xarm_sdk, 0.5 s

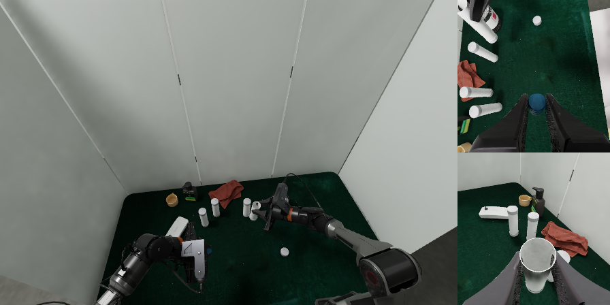R 336 -86 227, 49 78 -40, 87 -49 11, 31. L 172 108 273, 23 -55 -80, -96 0 -28, 19. Camera -80 37 975, 70 -4 -71, -8 -100 -3
right.set_servo_cartesian([336.2, -86.3, 226.6, 164.9, -65.6, 74.4])
right.set_gripper_position(266)
left.set_servo_cartesian([171.8, 108.5, 272.9, -161.0, -32.1, -100.5])
left.set_gripper_position(166)

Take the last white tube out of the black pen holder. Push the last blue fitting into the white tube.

right.set_servo_cartesian([277.9, -20.8, 233.7, 149.9, -68.5, 103.4])
right.set_gripper_position(0)
left.set_servo_cartesian([167.4, 110.7, 307.9, -155.9, -39.6, -101.0])
left.set_gripper_position(0)
